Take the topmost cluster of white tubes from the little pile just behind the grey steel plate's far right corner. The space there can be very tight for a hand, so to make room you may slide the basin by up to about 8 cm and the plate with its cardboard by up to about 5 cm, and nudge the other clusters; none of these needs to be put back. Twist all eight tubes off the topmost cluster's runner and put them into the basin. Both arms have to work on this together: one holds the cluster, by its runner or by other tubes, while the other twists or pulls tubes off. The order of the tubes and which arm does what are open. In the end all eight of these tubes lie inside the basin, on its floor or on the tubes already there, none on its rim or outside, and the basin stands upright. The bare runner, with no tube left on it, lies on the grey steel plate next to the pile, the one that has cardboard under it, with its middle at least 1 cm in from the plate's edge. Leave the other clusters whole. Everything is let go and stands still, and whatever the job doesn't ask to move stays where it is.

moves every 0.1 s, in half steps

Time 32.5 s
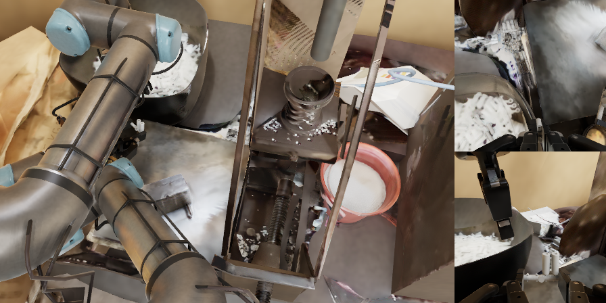C563 R445720376565541564572492432045 L449717403520597486459496409009

L531636683526462440492
L527654665518468455492
L525662651513474467492
L520648621508480479492
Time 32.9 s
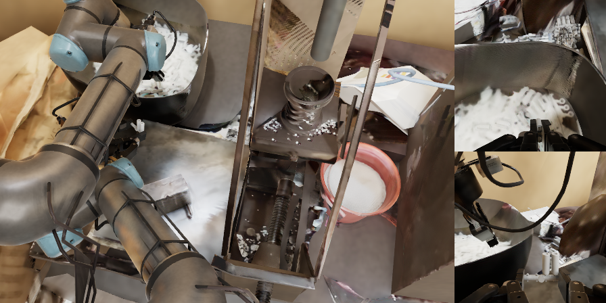C563 R445720376565541564572492432045 L453734424541591499473511404009

L517632597504486486492
L511592564502492491492
L505560538501494496492
L502532520
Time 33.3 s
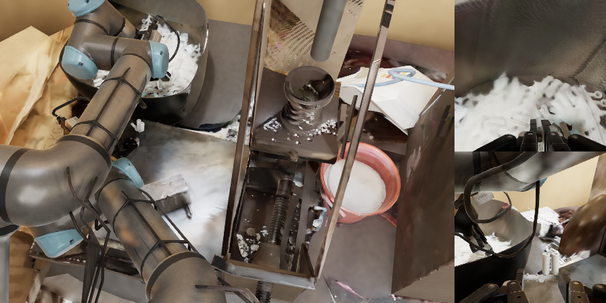C563 R445720376565541564572492432045 L455747433545589502478514403009

L501516510
L501508504
L501504502
hold
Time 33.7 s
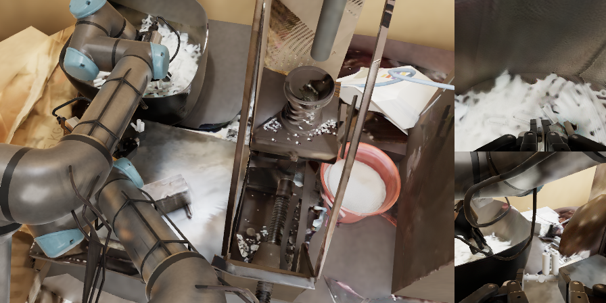C563 R445720376565541564572492432045 L455748434545589503479514403009

hold
hold
hold
L499496498500502500518
L499494498500502500518
